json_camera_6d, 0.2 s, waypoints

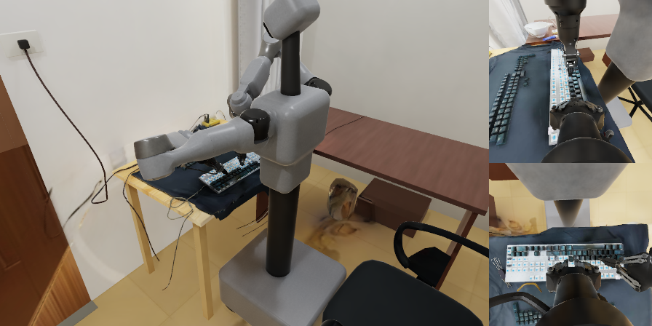R -12 -2 1478, 0 85 53, -68 39 -62, 16. L -79 48 1426, 50 43 75, 63 42 -66, 0. Camera 831, 0 -85 -53
{"right": {"position": [-0.012, -0.002, 1.478], "rotation": [0.732, 0.359, -0.579, -0.681, 0.391, -0.619], "gripper": 0.016}, "left": {"position": [-0.079, 0.048, 1.426], "rotation": [0.595, -0.801, 0.059, 0.627, 0.417, -0.658], "gripper": 0.000}}

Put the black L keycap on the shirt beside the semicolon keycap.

{"right": {"position": [-0.013, -0.027, 1.463], "rotation": [0.733, 0.364, -0.574, -0.680, 0.386, -0.624], "gripper": 0.010}, "left": {"position": [-0.080, 0.054, 1.427], "rotation": [0.596, -0.800, 0.074, 0.632, 0.410, -0.658], "gripper": 0.000}}
